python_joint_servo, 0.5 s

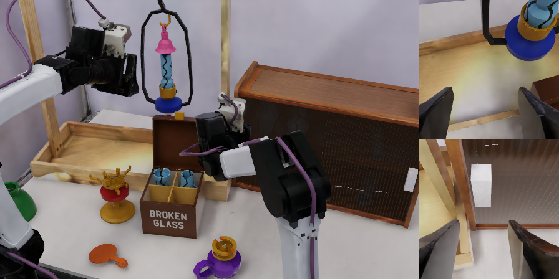R joints 43 105 68 18 46 14, 440 -51 184, 97 -7 -25, -7 -100 0, 45. L joints -12 80 80 -23 -6 -1, 423 237 324, 91 -8 -40, -10 -100 -2, 58. Camera -545 -301 884, 79 26 -55, 31 -95 0
right.servo_j([0.745, 1.827, 1.179, 0.308, 0.799, 0.240])
right.gripper.move(0.045)
left.servo_j([-0.206, 1.392, 1.397, -0.409, -0.107, -0.019])
left.gripper.move(0.058)

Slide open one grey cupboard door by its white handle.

left.servo_j([-0.378, 1.541, 1.701, -0.488, -0.405, -0.120])
